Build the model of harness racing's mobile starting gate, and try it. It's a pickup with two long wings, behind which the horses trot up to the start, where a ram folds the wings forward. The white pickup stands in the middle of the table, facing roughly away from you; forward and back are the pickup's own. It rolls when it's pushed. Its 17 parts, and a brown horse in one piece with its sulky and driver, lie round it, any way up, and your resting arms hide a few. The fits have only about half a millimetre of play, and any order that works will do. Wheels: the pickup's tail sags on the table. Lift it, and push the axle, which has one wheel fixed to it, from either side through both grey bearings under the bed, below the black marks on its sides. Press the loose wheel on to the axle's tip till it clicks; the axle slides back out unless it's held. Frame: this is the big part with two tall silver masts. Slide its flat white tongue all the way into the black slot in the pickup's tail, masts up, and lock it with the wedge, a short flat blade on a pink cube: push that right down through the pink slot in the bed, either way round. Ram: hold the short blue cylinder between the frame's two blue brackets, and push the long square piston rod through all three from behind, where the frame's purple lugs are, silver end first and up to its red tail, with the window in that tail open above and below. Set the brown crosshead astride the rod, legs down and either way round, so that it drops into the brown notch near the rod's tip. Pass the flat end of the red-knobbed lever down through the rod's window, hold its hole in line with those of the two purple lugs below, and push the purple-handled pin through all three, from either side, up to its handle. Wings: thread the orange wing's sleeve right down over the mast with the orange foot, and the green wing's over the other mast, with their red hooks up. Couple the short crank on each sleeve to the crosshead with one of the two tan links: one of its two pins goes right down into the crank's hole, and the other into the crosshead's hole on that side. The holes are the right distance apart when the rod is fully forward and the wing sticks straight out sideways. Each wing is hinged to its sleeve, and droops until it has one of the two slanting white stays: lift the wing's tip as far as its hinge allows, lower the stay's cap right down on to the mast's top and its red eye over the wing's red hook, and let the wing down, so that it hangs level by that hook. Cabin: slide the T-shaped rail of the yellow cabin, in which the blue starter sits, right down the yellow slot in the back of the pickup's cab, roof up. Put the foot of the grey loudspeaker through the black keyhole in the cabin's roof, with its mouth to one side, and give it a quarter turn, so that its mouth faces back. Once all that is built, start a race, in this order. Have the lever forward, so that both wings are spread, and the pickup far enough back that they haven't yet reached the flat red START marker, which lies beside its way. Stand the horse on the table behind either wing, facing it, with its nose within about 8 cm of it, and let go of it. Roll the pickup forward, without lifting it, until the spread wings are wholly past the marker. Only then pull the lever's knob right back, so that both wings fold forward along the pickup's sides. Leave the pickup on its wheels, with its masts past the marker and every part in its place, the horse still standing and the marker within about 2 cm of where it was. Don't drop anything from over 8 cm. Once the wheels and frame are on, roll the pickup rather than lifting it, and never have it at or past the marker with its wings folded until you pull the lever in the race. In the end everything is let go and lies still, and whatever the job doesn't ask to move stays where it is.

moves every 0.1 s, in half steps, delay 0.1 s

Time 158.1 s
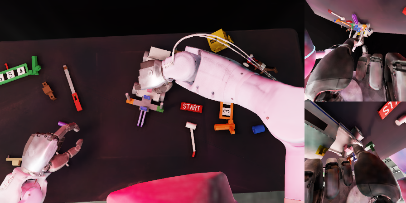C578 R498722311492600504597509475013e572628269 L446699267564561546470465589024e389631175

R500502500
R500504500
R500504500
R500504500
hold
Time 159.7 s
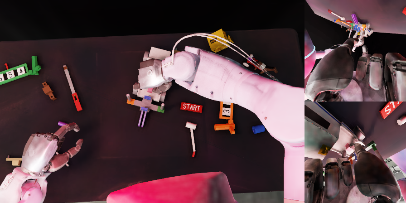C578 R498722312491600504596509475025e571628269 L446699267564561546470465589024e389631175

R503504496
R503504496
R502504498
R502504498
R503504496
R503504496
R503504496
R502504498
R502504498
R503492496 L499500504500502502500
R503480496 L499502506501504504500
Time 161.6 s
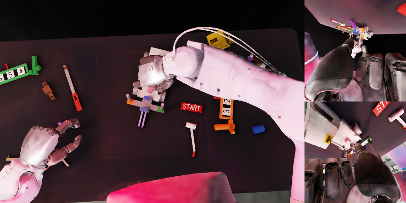C578 R498713311492600504597508475026e574622269 L445701270561568541483460590024e390636174

Re492488501 L491510525504516519500
L493508525506516519500
L493510525504516519500
L491510525504516519500
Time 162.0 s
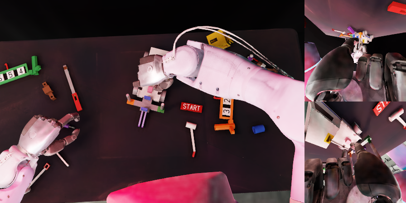C578 R498712311492600504597509475026e573620269 L443704275555575536501457590024e392642176

L491510525506516519500
L493510523503516521500e500510528
L493510523503516521500e500506530
L489508525506516519500
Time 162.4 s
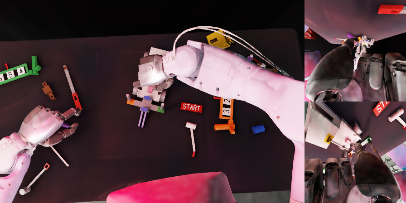C578 R498712311492600504597509475026e573620269 L441707280547582531519456588024e393646181

L493508525504516519500
L493510525504516519505
L493510525506516519505
L493510525504516519500e497492538
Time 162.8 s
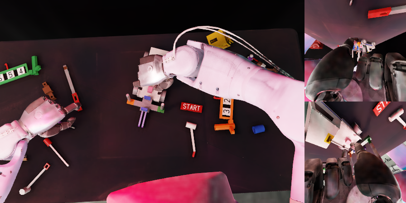C578 R498712311492600504597509475026e573620269 L438710285538588529536457583027e394649187

Re492490501 L493510525504516519500e494484544
Re492490501 L488506527505516521500
L491508525505516521500
L489508525505516521500
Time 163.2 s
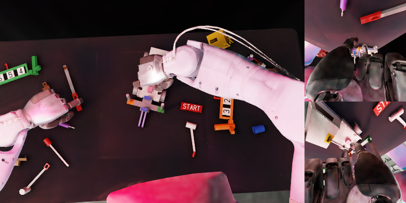C578 R498712312492600504597509475026e572619269 L436713290528592527552462577028e394647196

L491508525504516519500
L491508525504516519500
L492506527506516519500
L492506527505516521500
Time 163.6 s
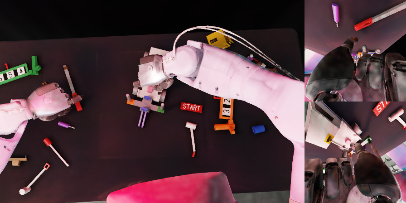C578 R498712311492600504597509475026e572619269 L434716294517595526566469569028e394641205

L493508525505516521500
L493508525506516519500
L493508525504516519500e512474546
L496504516503510510500e510476534
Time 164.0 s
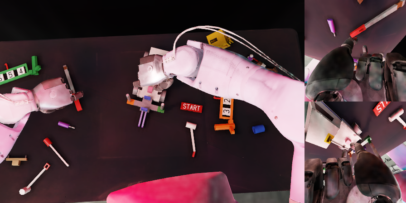C578 R498712311492600504597509475026e572619269 L431718299506596528578478559028e395637214

L496502516503508508500
L494506517502510512500
L498506516502512512500
Re492492501 L496506514503510510500
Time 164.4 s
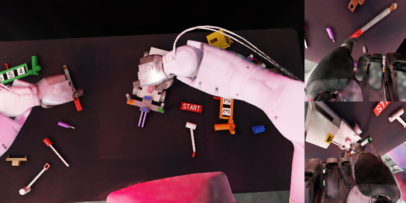C578 R498712311492600504597509475026e572619269 L430720303500596529584484553028e398634220

Re492492501 L496506514503508510500
L496506512503508510500e512478528
L499504510503508508500e512474528
L498502514503506506500
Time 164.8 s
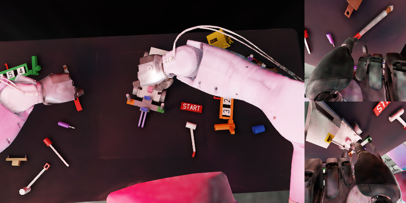C578 R498712312492600504597509475026e571618269 L429721305494595531588490547028e400632224

L497506510501504504500
L497506508501504504500
L499506504499504504500e513480522
L499506504499504504500e515476524
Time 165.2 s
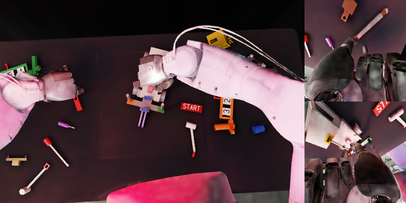C578 R498712311492600504597509475026e571618269 L428723306492594532590493544028e402630227

L499500510501504504500
L499502506
L499502504502502502500
L500506502e514480518
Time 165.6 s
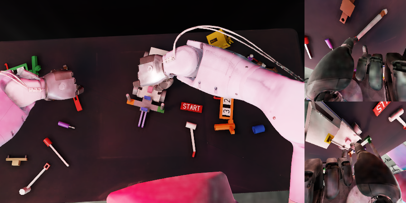C578 R498712311492600504597509475026e571618269 L428723308490594532591495542028e404628231

L499506504502502502500e517478522
L499502508
L499504504500502502500
L499504504
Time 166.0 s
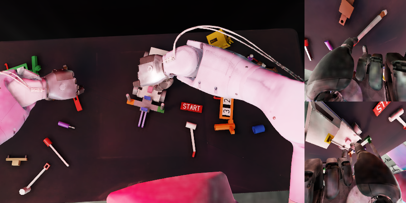C578 R498712311492600504597509475026e571618269 L427724308489594533591497541028e406625234

L499506504502502502500e517484520
Re492492501 L499506504e521480523
Re492492501 L501498506
hold
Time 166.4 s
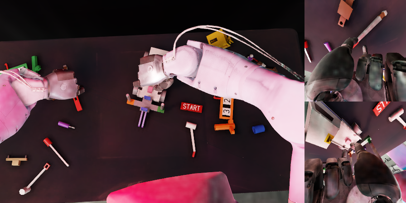C578 R498712311492600504596509475026e570617269 L427726309488593533592498539028e409623237

hold
hold
hold
hold
